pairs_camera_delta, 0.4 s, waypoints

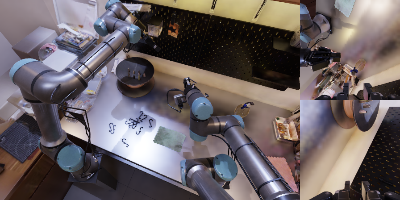R 199 -82 909, 0 -39 92, -29 -88 -37, 22. L 41 -275 888, 74 62 27, 0 -40 92, 27. Camera 1038, 0 -56 -83

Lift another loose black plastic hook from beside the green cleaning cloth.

R: position x=+0 y=+0 z=+0 rotation rx=-0.1 ry=+0.0 rz=+0.1 grip=+1 | L: position x=+36 y=+126 z=+49 rotation rx=+13.2 ry=+2.9 rz=+17.0 grip=-1
